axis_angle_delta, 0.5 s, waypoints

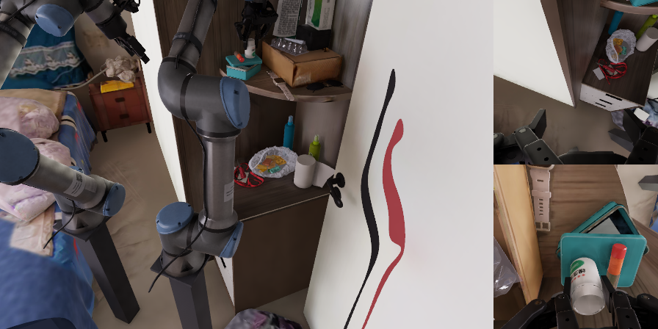R 577 -230 566, 19 20 -96, -73 69 0, 37. L 309 57 563, 45 -19 -87, -39 -92 0, 88. Camera -525 -695 957, 72 31 -62, 40 -92 0

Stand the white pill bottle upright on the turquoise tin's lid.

right position: -0.5 -0.4 2.0; rotation: -0.60 0.80 0.08 0.1; gripper: 5.8
left position: 0.0 0.0 0.0; gripper: 8.7
